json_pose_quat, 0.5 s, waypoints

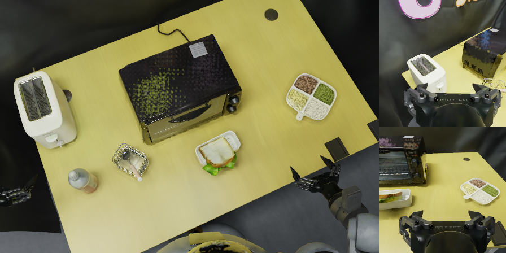R 302 -346 157, 78 22 -58, 27 -96 0, 102. L 305 476 317, 77 -28 -57, -36 -93 -3, 102. Camera 84 35 1249, 31 -2 -95, -7 -100 0
{"right": {"position": [0.302, -0.346, 0.157], "rotation": [0.061, -0.882, -0.119, -0.452], "gripper": 0.102}, "left": {"position": [0.305, 0.476, 0.317], "rotation": [0.070, 0.870, -0.171, 0.456], "gripper": 0.102}}

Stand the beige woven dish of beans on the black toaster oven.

{"right": {"position": [0.346, -0.355, 0.147], "rotation": [0.042, -0.897, -0.175, -0.404]}}
